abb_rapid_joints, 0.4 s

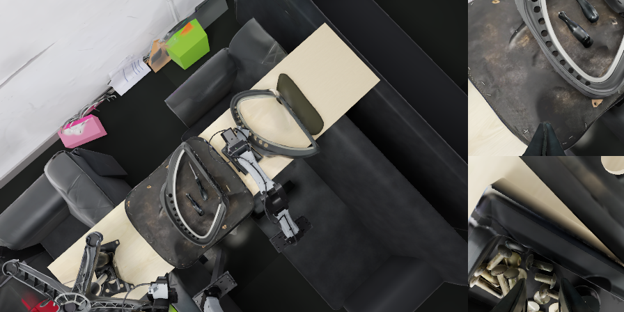R joints -3 135 116 -65 8 43, 478 -276 37, 8 -14 -99, -73 -69 4, 23. L joints 39 70 83 -89 42 68, 228 271 285, 56 -40 -72, -57 -82 1, 0. Camera 373 -160 1466, 6 -5 -100, -60 -80 0
T_ROB_R: MoveAbsJ [-2.5,135.5,115.8,-65.3,8.0,43.4], vmax, fine, tool0;
T_ROB_R: g_MoveTo 23.3;
T_ROB_L: MoveAbsJ [38.9,70.0,82.8,-88.9,41.8,68.4], vmax, fine, tool0;
T_ROB_L: g_MoveTo 0.0;

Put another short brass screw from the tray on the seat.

T_ROB_R: MoveAbsJ [-2.5,135.5,114.9,-64.7,7.5,42.7], vmax, fine, tool0;
T_ROB_R: g_MoveTo 24.3;
